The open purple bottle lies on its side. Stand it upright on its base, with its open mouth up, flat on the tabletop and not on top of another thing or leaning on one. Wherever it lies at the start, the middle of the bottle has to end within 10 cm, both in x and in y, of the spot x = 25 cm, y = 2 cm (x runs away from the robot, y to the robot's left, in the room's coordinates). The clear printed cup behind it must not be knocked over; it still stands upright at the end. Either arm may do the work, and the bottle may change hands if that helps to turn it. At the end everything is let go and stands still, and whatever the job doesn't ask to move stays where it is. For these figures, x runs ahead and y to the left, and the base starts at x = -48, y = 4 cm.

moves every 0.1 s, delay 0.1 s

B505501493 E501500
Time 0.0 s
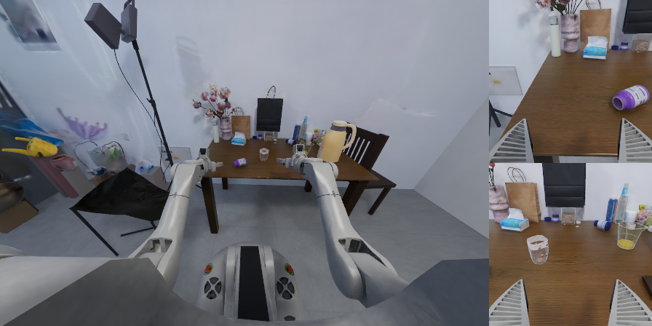C530 R568601441503539592600500496119e553587284 L448610441500546589600503499119e436587285 E500530

B509502488
B514503484
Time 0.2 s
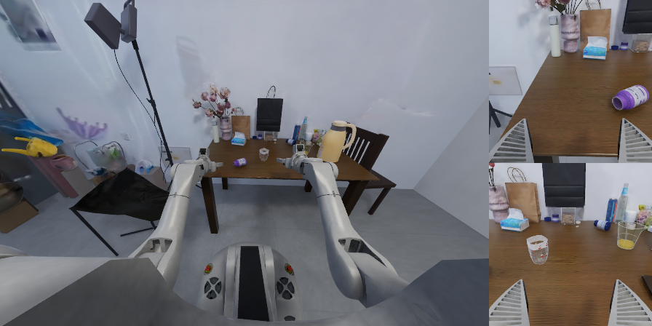C530 R568601441503539592600500496119e552587284 L448610441500546589600503498119e436587285 E500530

B518503481
B520504481
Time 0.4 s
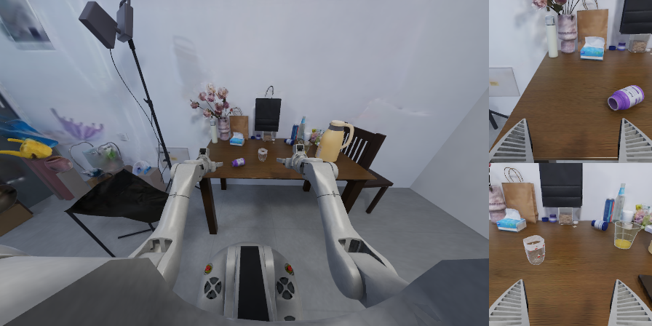C530 R568601441504539592600500496119e552587285 L448610441500546589600503498119e436587286 E500530

B520505481
B520506481
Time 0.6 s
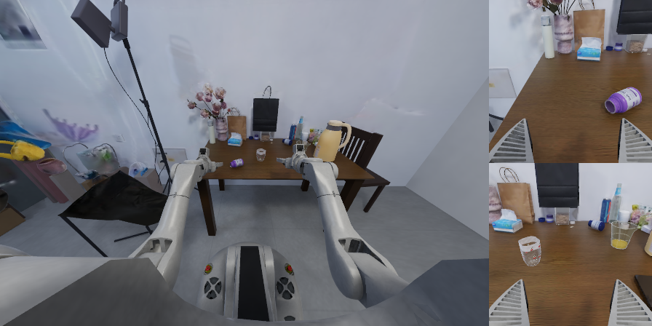C530 R571601446502539592600500498119e559587289 L451610444498545589600503500119e442587288 E500530

B520506481
B520506481
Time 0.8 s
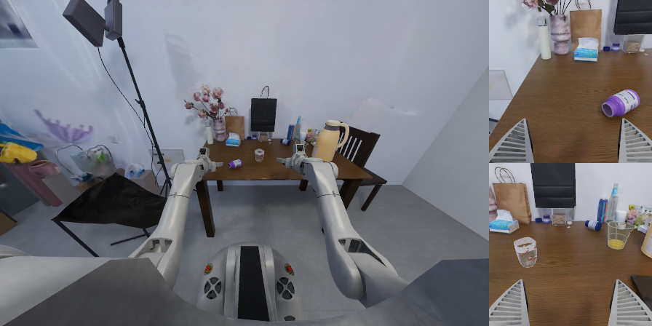C530 R568605440503539592600500496119e553592283 L448615440500545589600503499119e436592284 E500530

B520506481
B520506481
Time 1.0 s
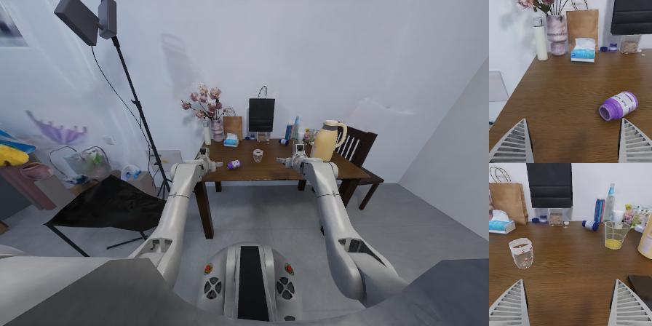C530 R569604443503539592600500497119e554591286 L449613443499545589600503499119e437591287 E500530

B521506481
B521506481
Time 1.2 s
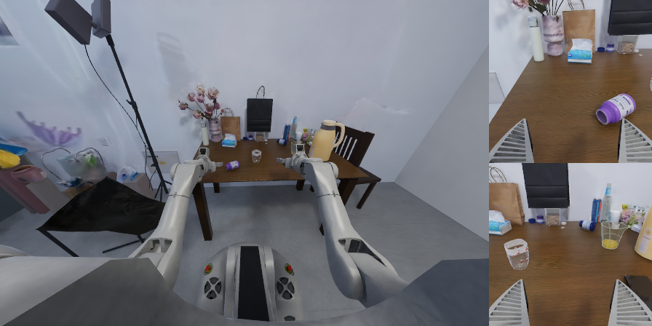C529 R567607446504539592600500496119e551594290 L447616447500545589600503498119e434594291 E500530

B521506481
B520506481
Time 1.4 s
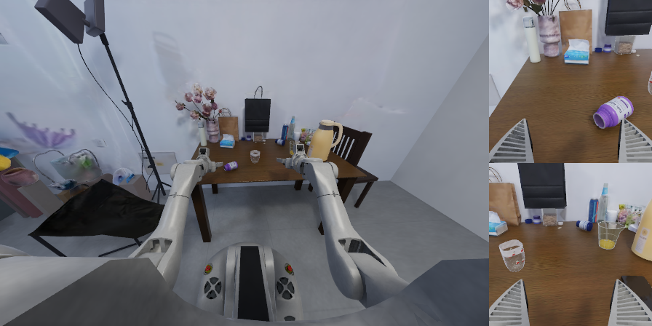C530 R568606443503539592600500496119e553593286 L448615442500545589600503499119e436593287 E500530

B520506481
B520506481
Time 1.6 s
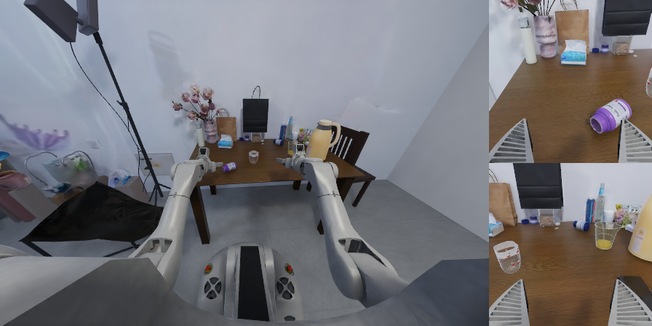C529 R570606443503539592600500496119e554593287 L450616443500545589600503498119e438593288 E500530

B520506480
B520506480
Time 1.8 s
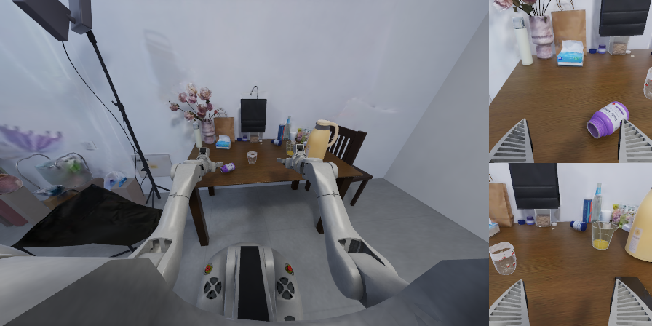C530 R568605440503539592600500496119e553592284 L448614440500545589600503499119e436591284 E500530

B520506480
B520506481
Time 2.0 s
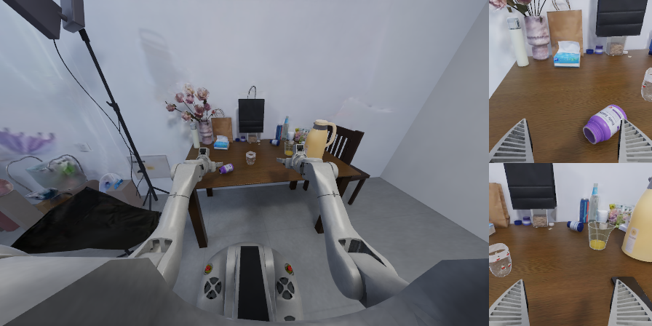C530 R569605442503539592600500496119e554591285 L449614441500545589600503499119e437591285 E500530

B520506481
B520506481
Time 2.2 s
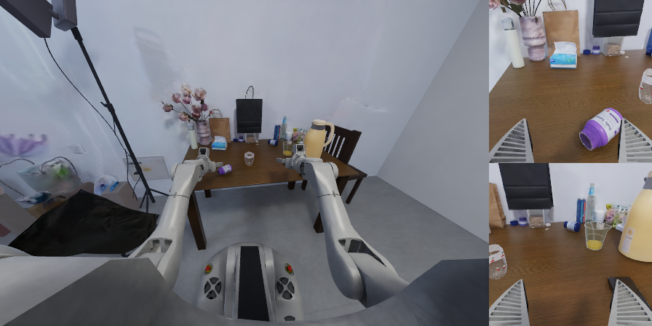C530 R570603442503539592600500497119e555589285 L450612441499545589600503499119e439589285 E500530

B520506481
B520506481
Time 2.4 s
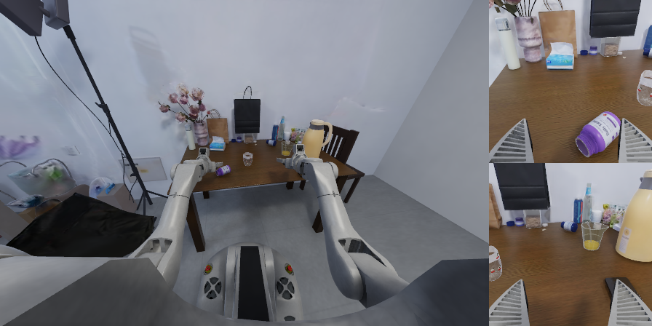C530 R566606443502539592600500497119e553592286 L446615442499545589600503500119e436592286 E500530

B520506481
B520506481
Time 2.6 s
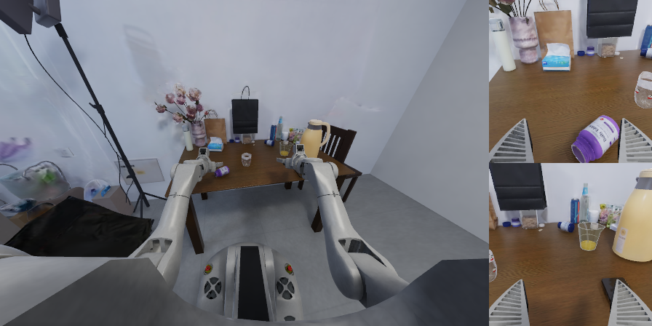C530 R566608443504539592600500496119e551595287 L446617444500545589600503498119e434594288 E500530

B520506481
B520506481
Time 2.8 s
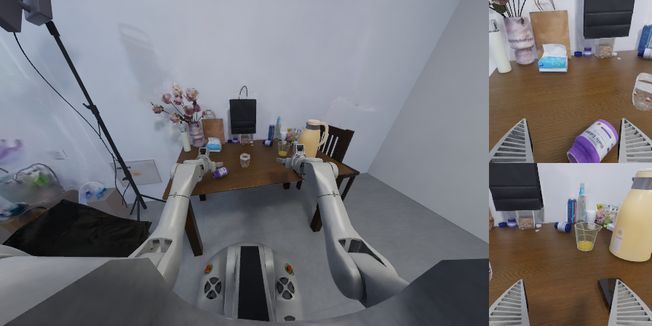C530 R570607443503539592600500496119e554593286 L450616443500545589600503498119e437593287 E500530

B520505481
B515504486
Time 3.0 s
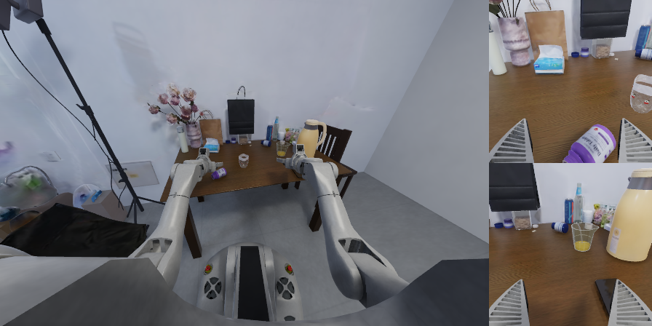C530 R568602443504539592600500496119e552589287 L449611444500545589600503498119e436588288 E500530

B511503492
B506502496
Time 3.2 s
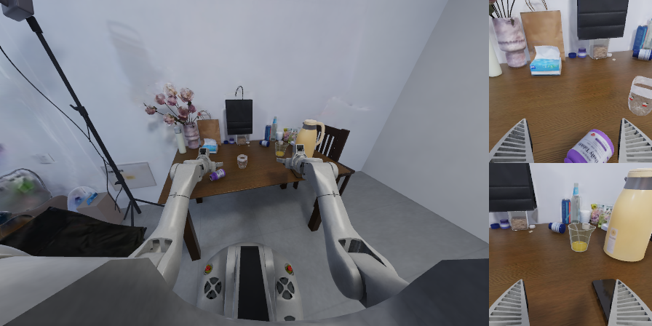C530 R567603442502539592600500497119e553589285 L447612441499545589600503500119e436589285 E500530

hold
hold
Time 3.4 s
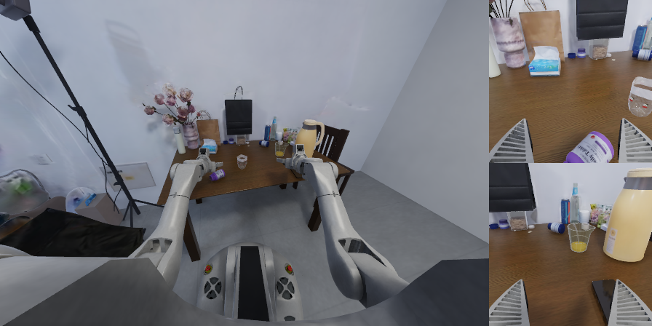C530 R566603442502539592600500497119e553589285 L447612440499545589600503500119e436589284 E500530

hold
hold
L500503499498505501477
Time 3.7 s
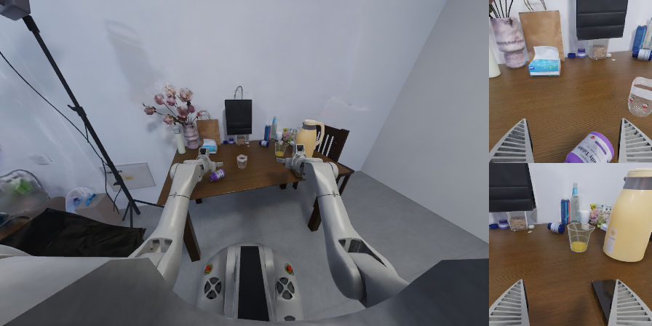C530 R566603442502539592600500498119e553589285 L447612440499545589600503500119e436589284 E500530

L501505498497509503478
L499506497496513505491
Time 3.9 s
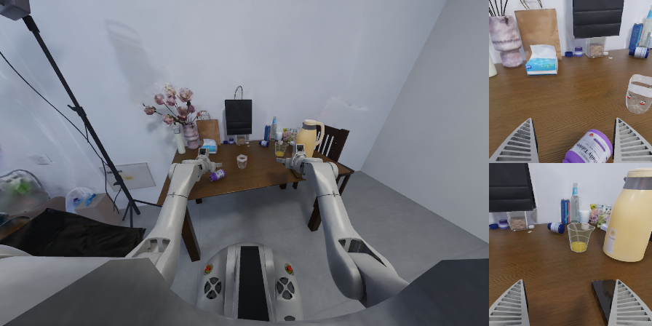C530 R566603442502539592600500498119e553589285 L447613440502547588600504495099e434588285 E500530

L500508496495515505500
L496508496495515506500
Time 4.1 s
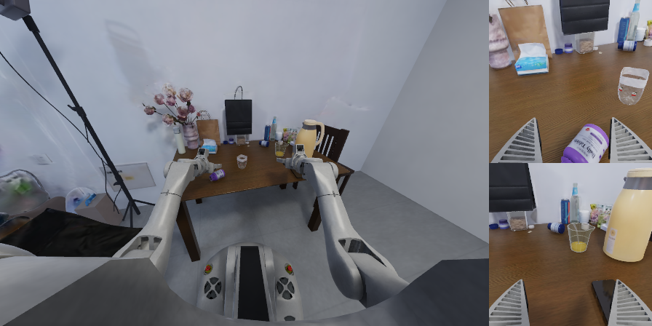C530 R566603442502539592600500498119e553589285 L448614439510550586599507485095e427586285 E500530

L496507496495515506500
L495506496495515506500
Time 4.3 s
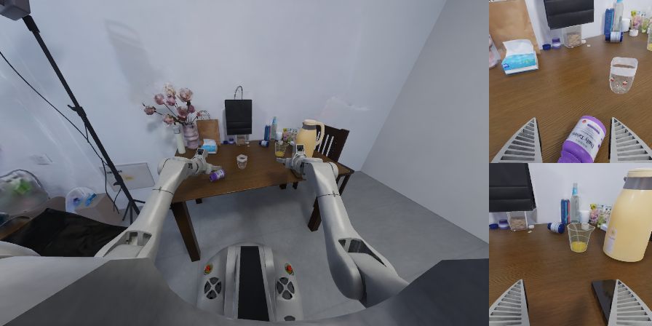C530 R566603442502539592600500498119e553589285 L448617437517554583596510474095e420582287 E500530

L495504498495515506500
L495503498496516505500
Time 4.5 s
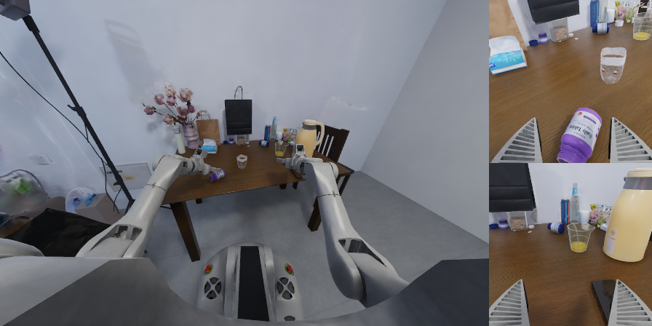C530 R564606436505539592600500495119e546593280 L446622433526558577591512460095e407580287 E500530

L495502499496516505500
L495503500496514505500
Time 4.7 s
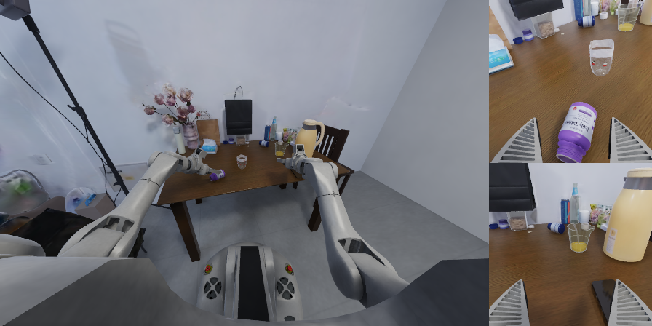C530 R564606436505539592600500495119e546593280 L446624432533562571585513449095e403574290 E500530

L495500501497512505500
L495499502498509504500
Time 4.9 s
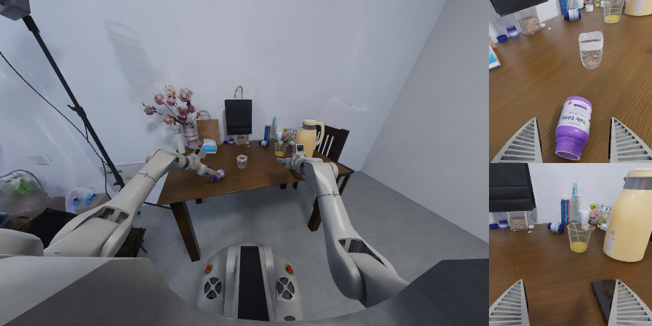C530 R564606436505539592600500495119e546593280 L446626431538565565579514440095e400569293 E500530

L495500503498509504500
L498502502498511504500
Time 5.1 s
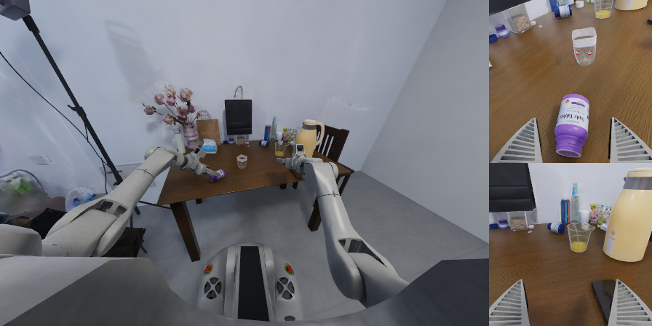C530 R564606436505539592600500495119e546593280 L446626431541568561574514435095e399565296 E500530

L497500503498510504500
L496497504500505502500
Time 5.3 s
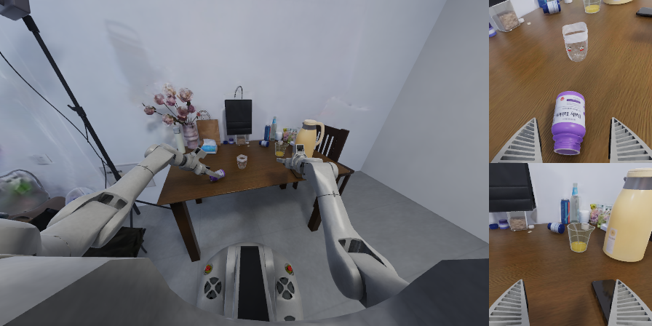C530 R564606436505539592600500495119e546593280 L446628430544570556568515429095e399561299 E500530

L497495504
L498498502
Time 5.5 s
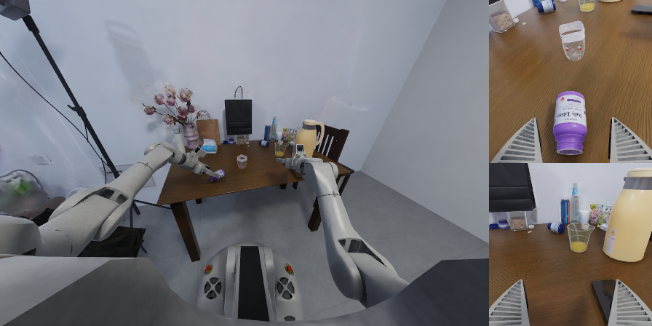C530 R564606436505539592600500495119e546593280 L446627431545570555566515427095e399559300 E500530

L499499501
L499499501
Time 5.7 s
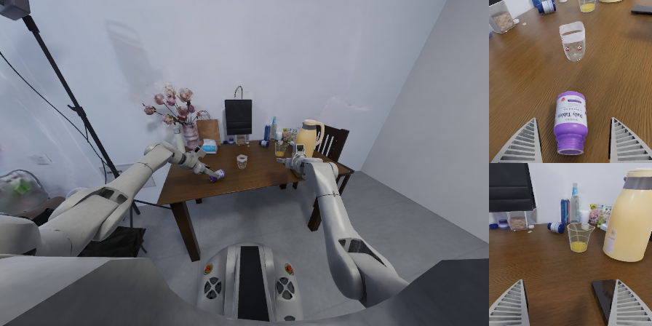C530 R564606436505539592600500495119e546593280 L445627431545570555566516427095e399559300 E500530

L499499501
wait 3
L503509509
L506517515
L508516516500501500500
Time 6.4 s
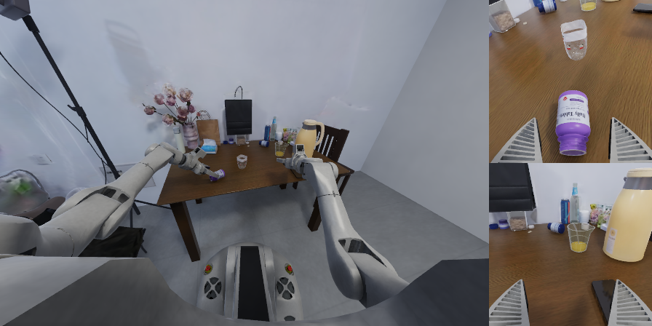C530 R564606436505539592600500495119e546593280 L445630433544570555566516427095e401558302 E500530

L506507511
L505506509
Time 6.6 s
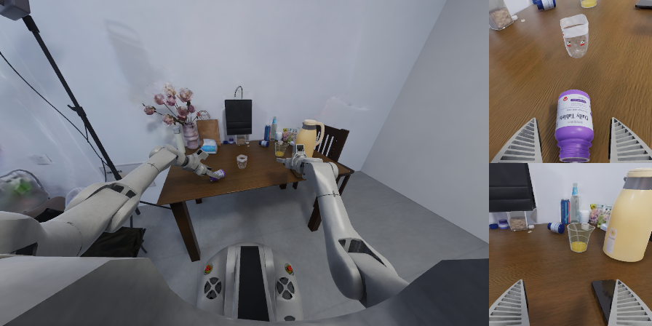C530 R564606436505539592600500495119e546593280 L447633435545570555566515427095e404557305 E500530

L505509507
L506509506
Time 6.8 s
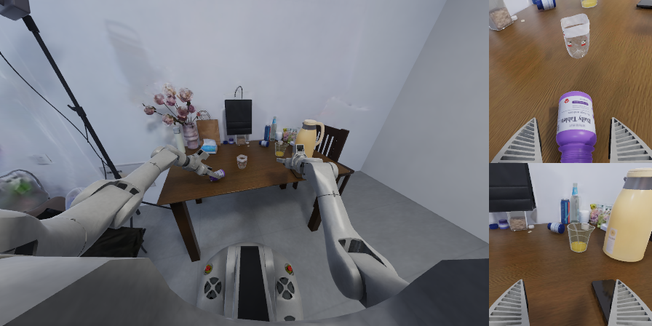C530 R564606436505539592600500495119e546593280 L447634437545570555566516426095e405556306 E500530

L505507506
L504506505
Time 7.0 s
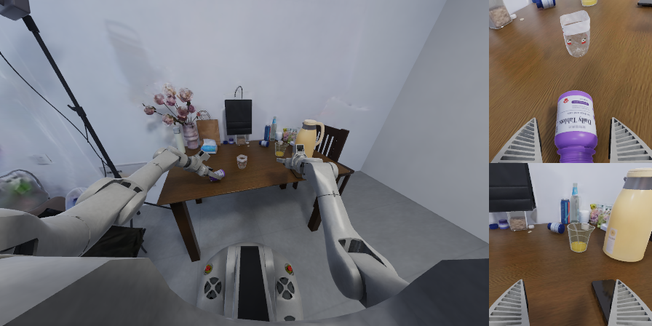C530 R564606436505539592600500495119e546593280 L448636438545570555566515426095e407556308 E500530

L503505505
L503505504
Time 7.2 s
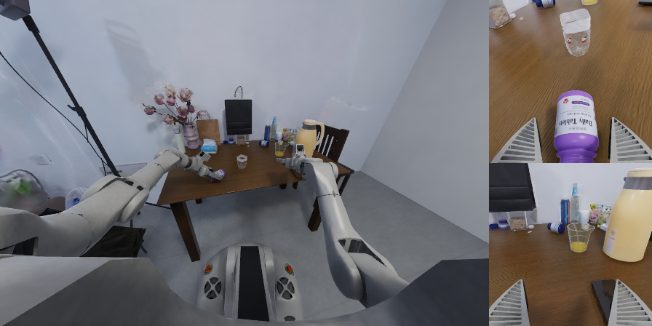C530 R564606436505539592600500495119e546593280 L449637439545570555566515426095e408555309 E500530

L504505504
L504504504
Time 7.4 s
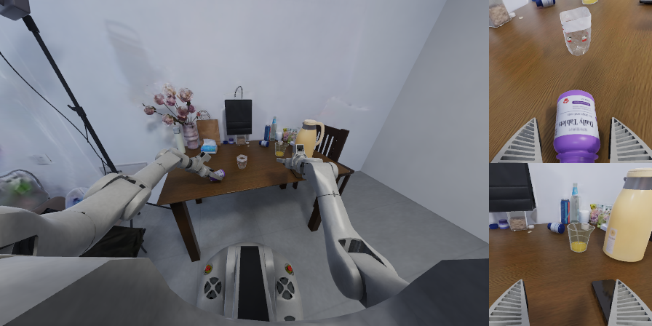C530 R564606436505539592600500495119e546593280 L449639439545570555566515426095e409554310 E500530

L502502503
L501500502
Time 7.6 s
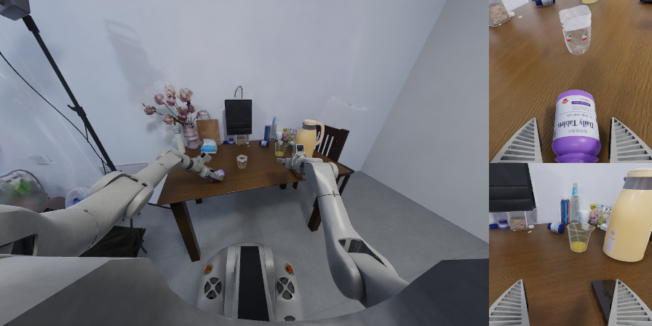C530 R564606436505539592600500495119e546593280 L450639440545570555566515426095e411554311 E500530

hold
hold
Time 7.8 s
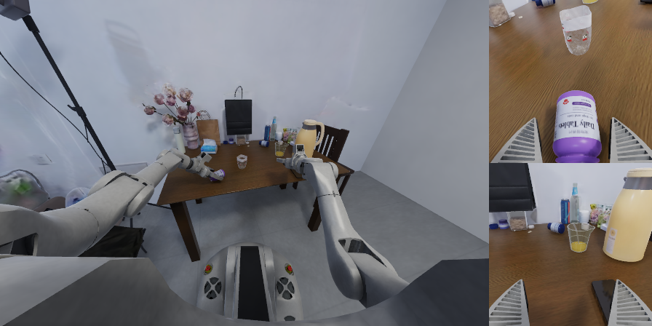C530 R564606436505539592600500495119e546593280 L450639440545570555566515426095e411553311 E500530

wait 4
L500500500500500500494
L500500500500500500494
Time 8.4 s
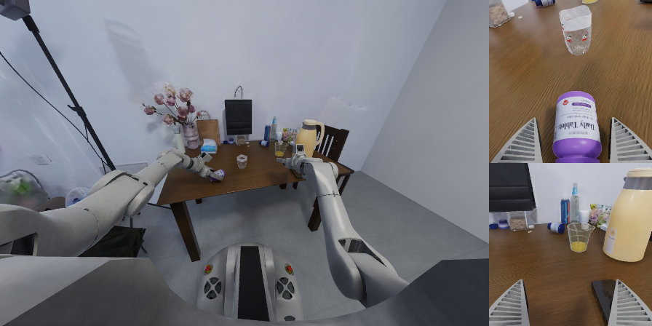C530 R564606436505539592600500495119e546593280 L450639440545570555566516426094e411553311 E500530

L500500500500500500488
L500500500500500500488
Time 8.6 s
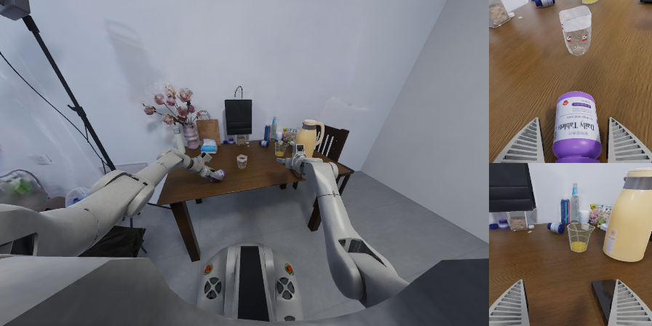C530 R564606436505539592600500495119e546593280 L450639440545570555566516426086e411553311 E500530

L500500500499500500488
L500501500499500500488
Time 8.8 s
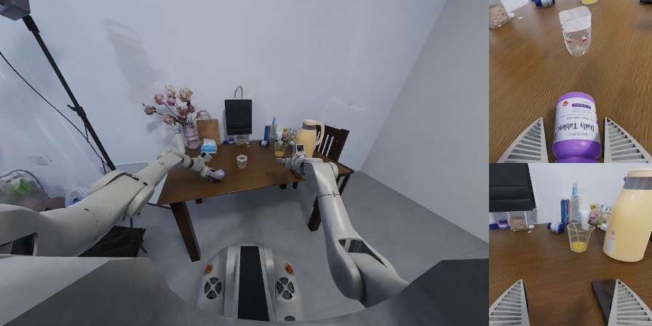C530 R564606436505539592600500495119e546593280 L450639440545570555566516426075e411553311 E500530

L501500500500500500488
L501500500500501500488
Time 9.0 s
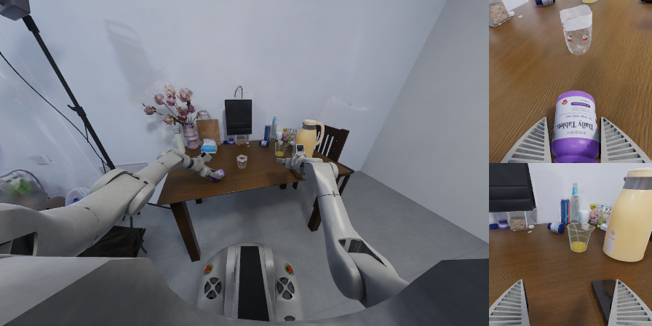C530 R564606436505539592600500495119e546593280 L450639440545570555566516426065e411553312 E500530

L499501499500500500488
L499501499500500500488
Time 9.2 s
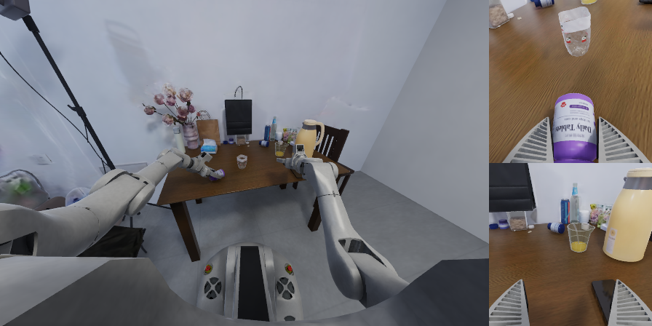C530 R564606436505539592600500495119e546593280 L450639440545570555565516426061e411553312 E500530

L499502499500500500488
L499501500499500500494
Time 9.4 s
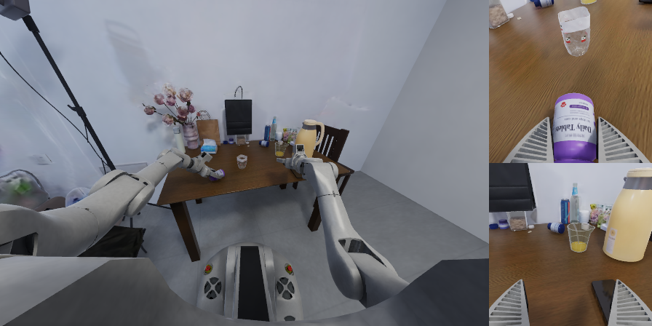C530 R564606436505539592600500495119e546593280 L450639440545570555565516426060e411553311 E500530

L499501500499500500494
L500501500500500500494
